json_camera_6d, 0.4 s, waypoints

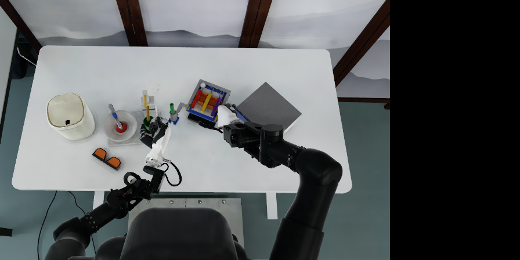R 157 -26 1143, 52 25 82, -78 -24 57, 21, tips -55 127 176, -62 173 194, -61 125 142, -81 131 131, -100 135 121. L -164 -26 1152, -50 -50 71, 83 -51 22, 38, tips 44 105 194, 51 171 207, 49 121 147, 71 121 140, 92 120 134. Camera 1165, 1 -36 -93
{"right": {"position": [0.157, -0.026, 1.143], "rotation": [-0.344, 0.936, -0.071, -0.785, -0.245, 0.570], "gripper": 0.021, "thumb": [-0.055, 0.127, 0.176], "index": [-0.062, 0.173, 0.194], "middle": [-0.061, 0.125, 0.142], "ring": [-0.081, 0.131, 0.131], "little": [-0.100, 0.135, 0.121]}, "left": {"position": [-0.164, -0.026, 1.152], "rotation": [-0.252, -0.695, -0.674, 0.828, -0.515, 0.221], "gripper": 0.038, "thumb": [0.044, 0.105, 0.194], "index": [0.051, 0.171, 0.207], "middle": [0.049, 0.121, 0.147], "ring": [0.071, 0.121, 0.140], "little": [0.092, 0.120, 0.134]}}

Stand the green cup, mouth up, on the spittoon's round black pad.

{"right": {"position": [0.158, -0.026, 1.143], "rotation": [-0.343, 0.937, -0.071, -0.784, -0.244, 0.570], "gripper": 0.026, "thumb": [-0.055, 0.127, 0.175], "index": [-0.062, 0.173, 0.194], "middle": [-0.061, 0.125, 0.142], "ring": [-0.081, 0.131, 0.131], "little": [-0.100, 0.135, 0.121]}, "left": {"position": [-0.164, -0.025, 1.156], "rotation": [-0.262, -0.694, -0.671, 0.824, -0.523, 0.219], "gripper": 0.064, "thumb": [0.044, 0.100, 0.194], "index": [0.050, 0.181, 0.207], "middle": [0.049, 0.121, 0.147], "ring": [0.071, 0.121, 0.140], "little": [0.092, 0.120, 0.134]}}
